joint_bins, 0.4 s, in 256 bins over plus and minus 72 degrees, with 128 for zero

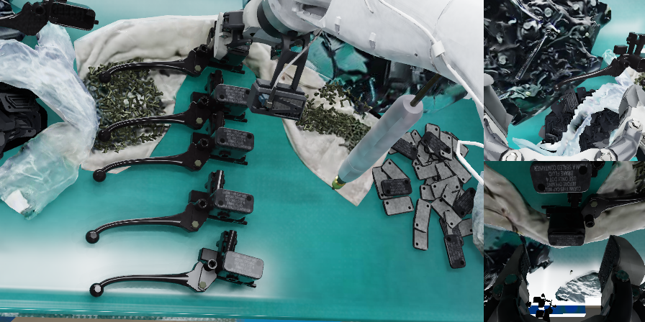R joints -158 95 97 -56 -84 -17 -37, 559 -168 118, 14 -2 -99, 15 99 0, 78. L joints 70 -76 -84 -105 72 0 -61, 556 240 226, 79 -14 -59, -17 -99 0, 120. Camera 152 186 858, 28 -39 -88, -13 -92 36

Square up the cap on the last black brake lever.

113 129 126 152 126 127 124 166 128 128 128 128 128 128 128 255
